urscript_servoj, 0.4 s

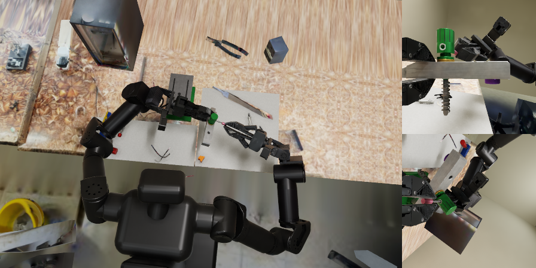R joints 18 -53 -27 -122 -42 -11 61, 376 -207 230, 35 93 -6, 81 -27 53, 9. L joints -59 25 -51 -81 -2 -47 -47, 421 -133 194, -13 -97 -20, -19 22 -96, 26. Camera -20 -146 1445, 28 3 -96, 13 -99 0
servoj([0.3147, -0.9250, -0.4786, -2.1373, -0.7341, -0.1859, 1.0591]) # right
rq_move(232) # right
servoj([-1.0281, 0.4289, -0.8987, -1.4186, -0.0312, -0.8187, -0.8161]) # left
rq_move(191) # left

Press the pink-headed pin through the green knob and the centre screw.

servoj([0.3071, -0.9312, -0.4642, -2.1481, -0.7295, -0.1783, 1.0415]) # right
rq_move(255) # right
rq_move(255) # left
